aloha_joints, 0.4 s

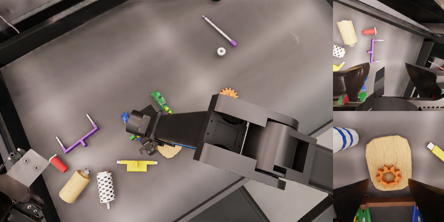R joints 35 167 102 -25 0 37, 347 1 44, -1 -1 -100, 2 100 -1, 67. L joints 7 112 66 -14 0 87, 444 313 312, 46 6 -88, 87 17 47, 71. Camera 298 22 767, 16 -11 -98, -58 -81 -1
[0.126, 1.954, 1.154, -0.253, 0.000, 1.521, 0.85, 0.611, 2.922, 1.788, -0.432, -0.004, 0.645, 0.81]

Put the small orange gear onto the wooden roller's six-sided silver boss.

[0.126, 1.954, 1.154, -0.253, 0.000, 1.521, 0.85, 0.610, 2.994, 1.834, -0.391, -0.005, 0.644, 0.81]
